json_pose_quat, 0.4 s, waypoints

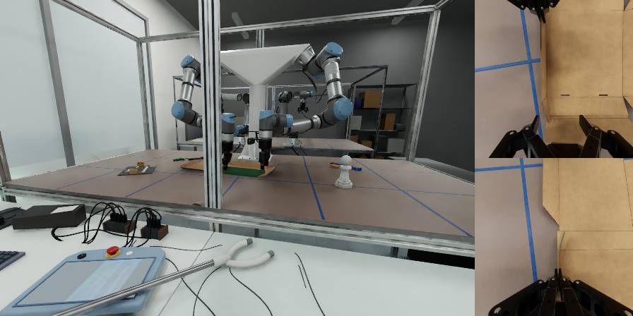R 546 -99 40, -8 -9 -99, -99 16 7, 4. L 543 136 53, 0 0 -100, -99 16 0, 88. Camera 1688 256 341, -95 -23 -20, -24 97 0
{"right": {"position": [0.546, -0.099, 0.040], "rotation": [0.062, 0.650, -0.758, 0.008], "gripper": 0.004}, "left": {"position": [0.543, 0.136, 0.053], "rotation": [0.001, -0.650, 0.760, -0.002], "gripper": 0.088}}

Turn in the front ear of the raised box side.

{"right": {"rotation": [0.062, 0.650, -0.758, 0.007], "gripper": 0.000}, "left": {"position": [0.537, 0.132, 0.028], "rotation": [0.002, -0.649, 0.761, -0.004]}}
